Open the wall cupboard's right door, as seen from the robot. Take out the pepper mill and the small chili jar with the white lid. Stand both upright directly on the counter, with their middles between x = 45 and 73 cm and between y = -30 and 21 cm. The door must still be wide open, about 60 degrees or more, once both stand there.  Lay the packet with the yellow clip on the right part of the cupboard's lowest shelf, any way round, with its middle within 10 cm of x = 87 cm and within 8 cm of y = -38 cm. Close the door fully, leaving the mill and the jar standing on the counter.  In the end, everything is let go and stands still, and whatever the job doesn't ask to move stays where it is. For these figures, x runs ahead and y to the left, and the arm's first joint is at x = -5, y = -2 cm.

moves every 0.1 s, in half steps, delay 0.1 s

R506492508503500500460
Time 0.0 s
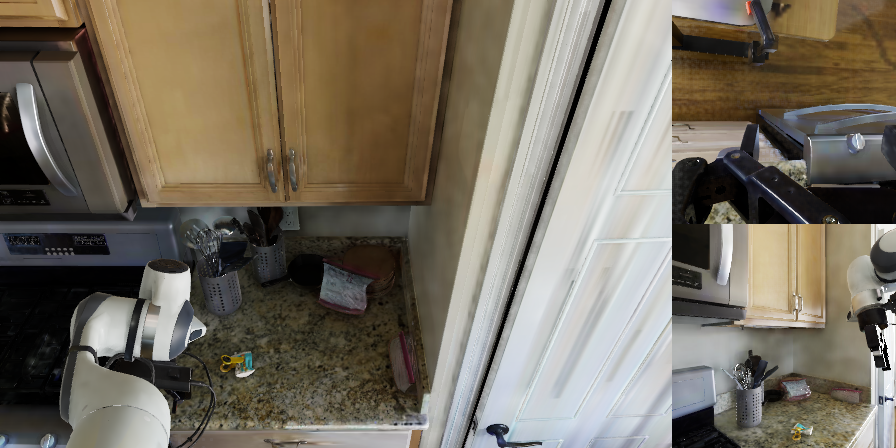C540 R408742385476594475403475499088e445656287

R511486518507502498460
R528468538515502498460
R543454557522504496460
R565434583535506494470
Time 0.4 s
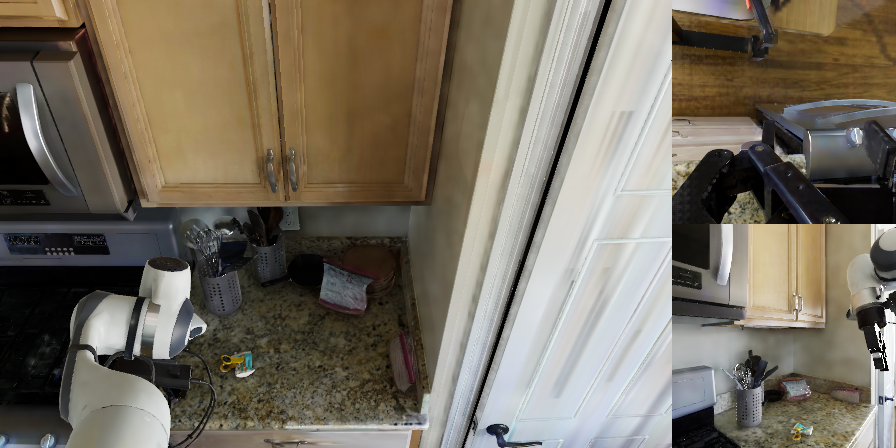C540 R408740388476594478403475499061e445656287

R581420599542506492479
R593408612549506490489
R600402619552506487500
R602400623553508489500
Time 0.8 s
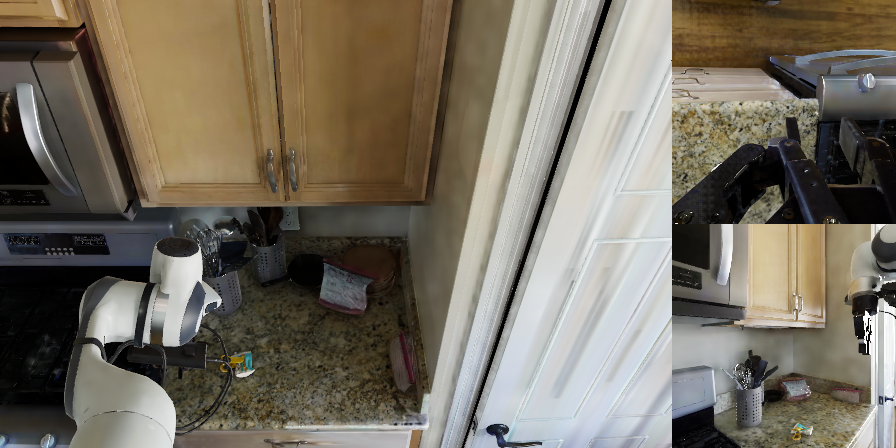C540 R416731400477597495403477498035e445657285

R603400625552508487500
R603400625552506487500
R602402626552506487500
R602402629550506486500
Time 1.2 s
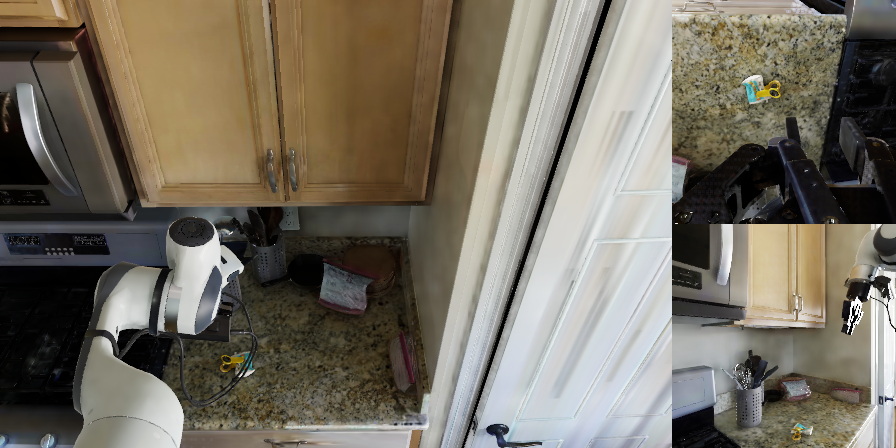C540 R432714422482595526402482498035e444657285

R602404632550508486500
R604406633550508486500
R602406635549508485500
R604406633549508485500
